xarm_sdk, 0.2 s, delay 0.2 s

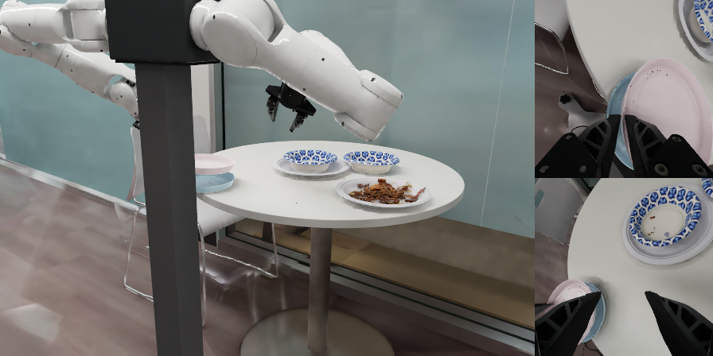R 401 -71 194, 37 48 -80, 23 -88 -42, 49. L 294 230 72, 40 -33 -86, 11 -91 40, 3. Camera -779 -720 444, 82 49 -30, 51 -86 0
right.set_servo_cartesian([401.3, -71.0, 193.9, -151.9, -25.6, 1.5])
right.set_gripper_position(580)
left.set_servo_cartesian([294.0, 230.1, 71.7, 154.8, -18.8, 15.6])
left.set_gripper_position(41)

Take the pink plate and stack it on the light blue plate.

right.set_gripper_position(586)
left.set_servo_cartesian([290.2, 232.8, 61.9, 155.0, -18.7, 15.5])
left.set_gripper_position(0)
